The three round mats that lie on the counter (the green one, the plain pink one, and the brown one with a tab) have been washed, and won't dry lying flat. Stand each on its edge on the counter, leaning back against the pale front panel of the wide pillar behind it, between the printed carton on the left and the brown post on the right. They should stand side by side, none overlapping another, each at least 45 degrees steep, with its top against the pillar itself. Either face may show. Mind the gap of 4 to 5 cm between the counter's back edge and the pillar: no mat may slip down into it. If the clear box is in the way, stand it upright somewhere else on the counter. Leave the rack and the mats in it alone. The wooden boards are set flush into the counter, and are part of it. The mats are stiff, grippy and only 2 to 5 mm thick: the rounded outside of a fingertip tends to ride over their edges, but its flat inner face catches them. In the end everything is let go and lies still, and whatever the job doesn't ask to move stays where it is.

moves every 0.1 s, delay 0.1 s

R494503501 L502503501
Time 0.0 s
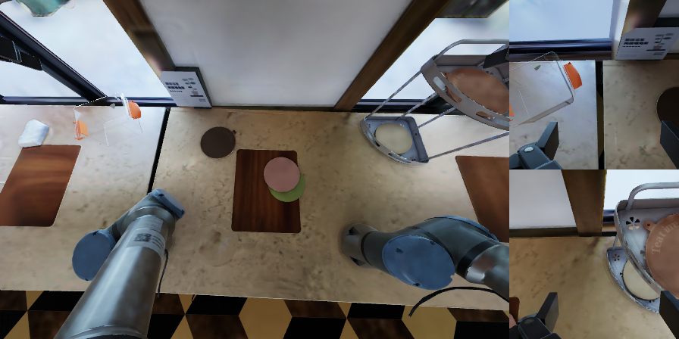C573 R621555317501588548600500498087 L390556317499588547600502498088

R489507501498500500500 L504507501498500500500
R474515502496500500500 L509516502496500500500
R464521503495500500500 L513522503495500500500
R446532506493499501500 L519532505493500499500
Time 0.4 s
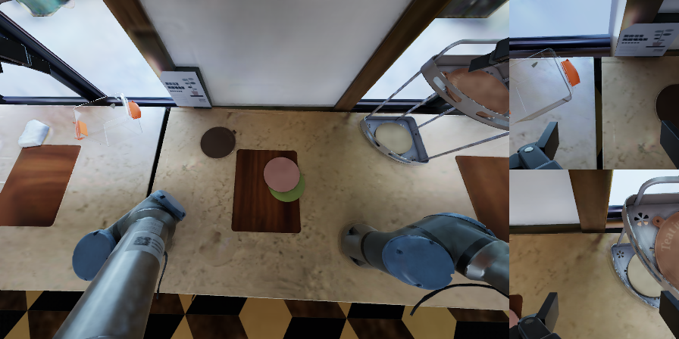C573 R615559317501589545600500498087 L392559318499589545600502498088

R437539507492499501500 L522538506492500499500
R427546507490499501494 L525545507490500499494
R424547507490500500494 L526547507491500499494
R422548507490500501484 L527548507490500499483
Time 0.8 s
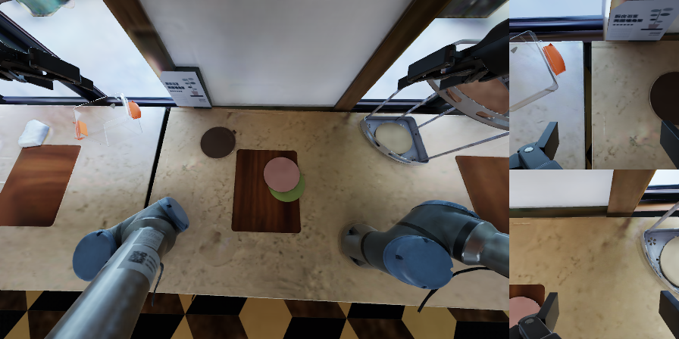C573 R592573319500593536600501498084 L400573320500593536600500498085

R422548507491500501489 L527548506491500499489
R423549507491499501477 L528548507490500499477
R423549507491499501487 L527548507491500499487
R424549507491499501475 L527549507491500499475
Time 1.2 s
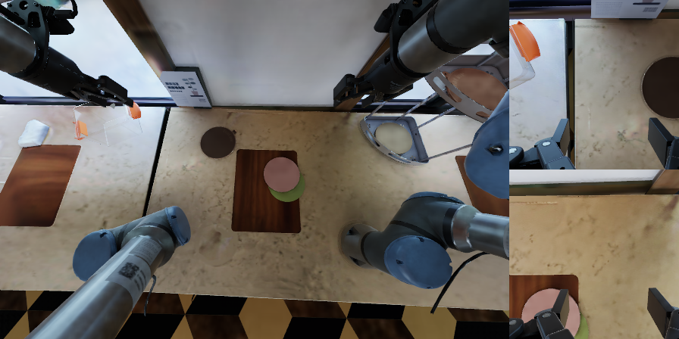C573 R565590322499597524600502499065 L410590322502597524600499498065

R423548508491500501486 L527550506491500500486
R423549508492500500478 L527550506491500500477
R423550508492500501489 L527550507492500500488
R424551507493499501483 L526551507493500499483
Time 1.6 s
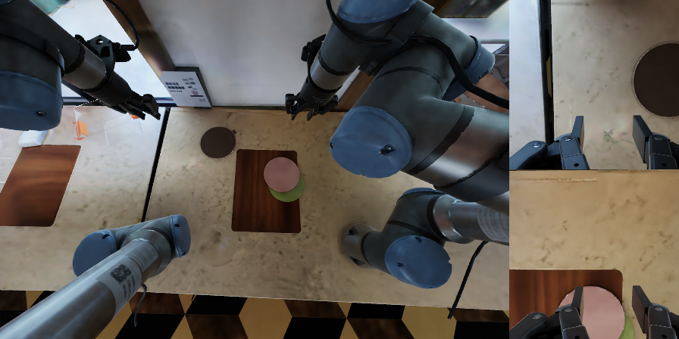C573 R537608324498599514600502499040 L420608325502599513600498498041

R425551507492499501493 L527552507493500499492
R425552507493500500492 L526553506493500499493
R426553507494500501500 L526553506493500500500
R429553507495500501500 L524553506495500500500
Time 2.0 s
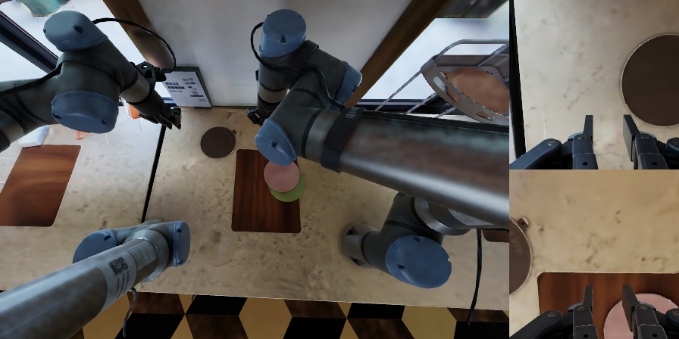C573 R510627327497600504600503499028 L429626327503600505600497499028

R432553507496499501500 L524553506496500500500
R442549506 L520549505
R450545505 L518545504
R465537503 L513537503
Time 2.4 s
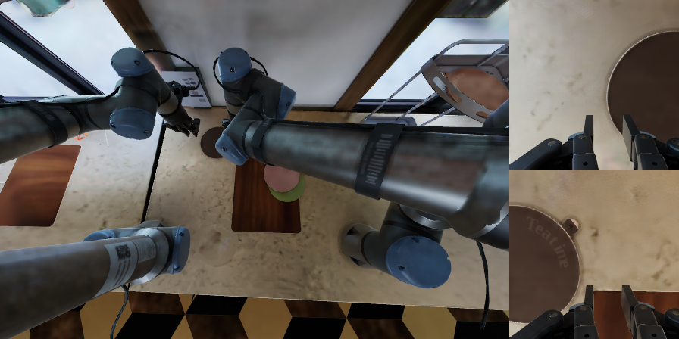C573 R488645329496600500600504499027 L437645329503600500600497499028

R473532503 L510533502
R486523501 L505523501
R491516501 L503516500
R497507500 L501507500
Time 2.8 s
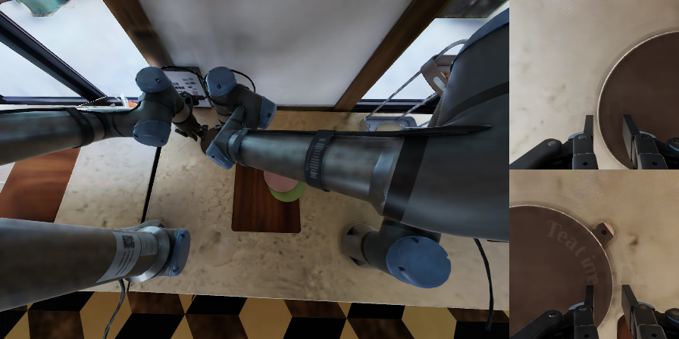C573 R479656330496600500600504499027 L440655330503600500600497499028

R499503500 L501503500
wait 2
R499503500 L500504500
R499505500 L501507500
R499508499 L501508500
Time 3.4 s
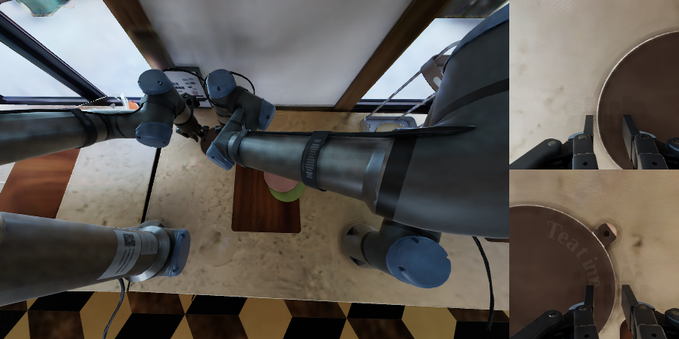C573 R479657330496600500600504499027 L441657330503600500600497499028

R500508499 L501507500
R500507499 L500506500
R500505500 L500505500
R500504500 L500503500
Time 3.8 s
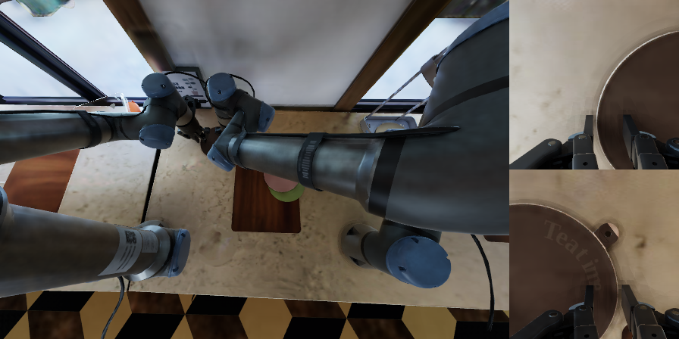C573 R478659330496600500600504499027 L441660330503600500600497499028

R500503500
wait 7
R500501500 L500501500
hold
hold
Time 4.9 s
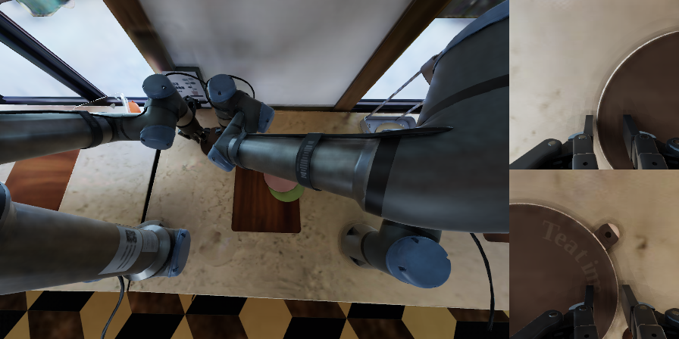C573 R478660330496600500600504499027 L441660330503600500600497499028

hold
hold
hold
hold
hold
hold
hold
L500501500
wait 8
L500500500500500498500
L500500500500500496500
L500500500500500495500
L500500500500500495500
L501500500500500495500
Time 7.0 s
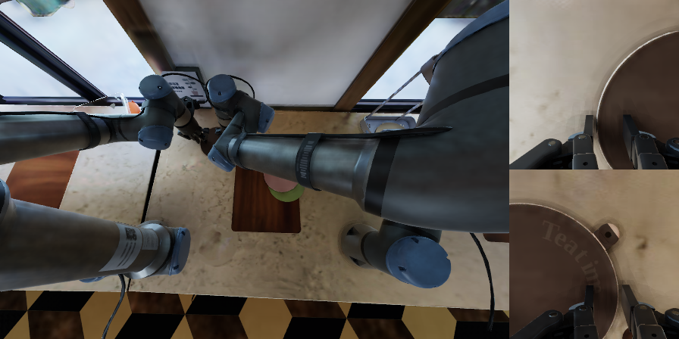C573 R478660330496600500600504499027 L441661330508600500600492499028

L501499500500500495500
L500499500500500497500
hold
hold
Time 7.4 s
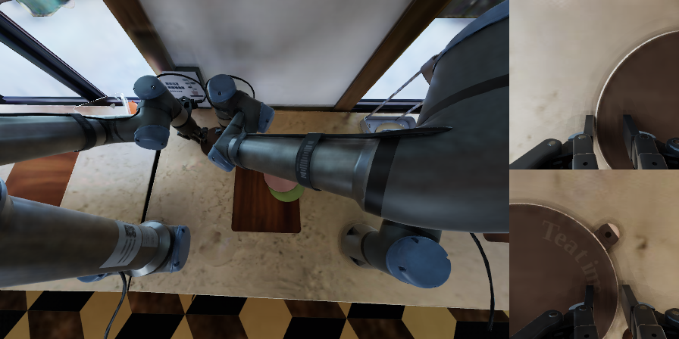C573 R478660330496600500600504499027 L441660330513599500599487499028

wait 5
R500500500500500500493 L500500500500500500495
R500500500500500500493 L500500500500500500495
R500500500500500500493 L500500500500500500495
hold
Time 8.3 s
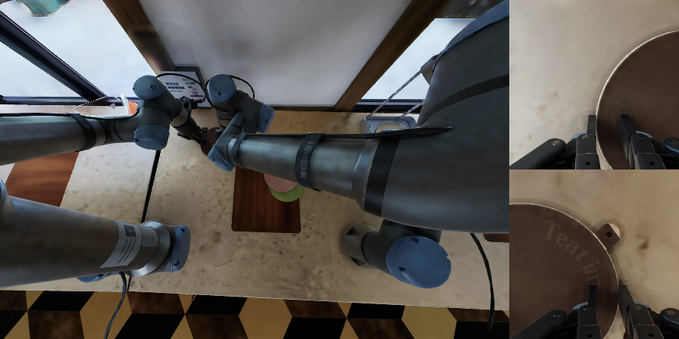C573 R478660330496600500600504499021 L441660330513599500599487499023

R502498499
R501498500
R501498500
R500498500
R500498500
R500498500
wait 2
